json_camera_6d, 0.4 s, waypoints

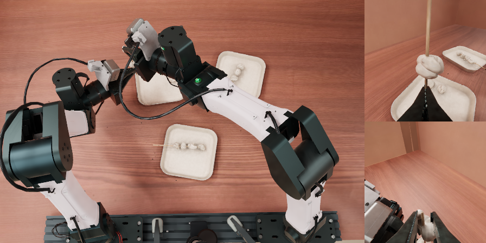R -131 -179 766, -79 -38 47, 55 -78 29, 16. L -138 -139 865, 79 -53 30, 60 75 -27, 1. Camera 894, -2 -31 -95
{"right": {"position": [-0.131, -0.179, 0.766], "rotation": [-0.260, -0.491, -0.831, 0.553, -0.782, 0.289], "gripper": 0.016}, "left": {"position": [-0.138, -0.139, 0.865], "rotation": [0.080, -0.399, -0.913, 0.604, 0.748, -0.275], "gripper": 0.001}}

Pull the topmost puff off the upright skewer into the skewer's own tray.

{"right": {"position": [-0.122, -0.194, 0.705], "rotation": [-0.203, -0.436, -0.876, 0.550, -0.791, 0.266], "gripper": 0.014}, "left": {"position": [-0.138, -0.137, 0.870], "rotation": [0.085, -0.403, -0.911, 0.594, 0.755, -0.279], "gripper": 0.000}}
